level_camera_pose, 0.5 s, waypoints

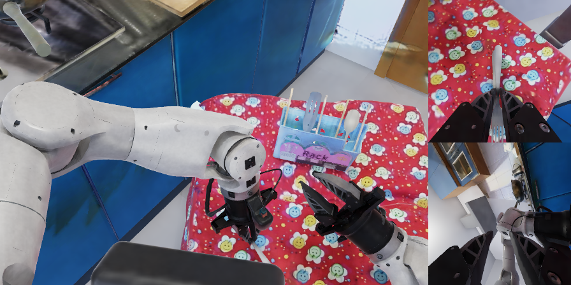R 170 595 366, -75 -45 48, -54 84 -6, 33. L 77 802 358, 16 95 -25, -85 0 -53, 8. Camera 849, 0 79 61, 100 0 0
R542649341425455548446584494033 L519700340516595475415500447008

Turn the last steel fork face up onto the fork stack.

R542649341425455548446584494032 L521702340516595474415500447001
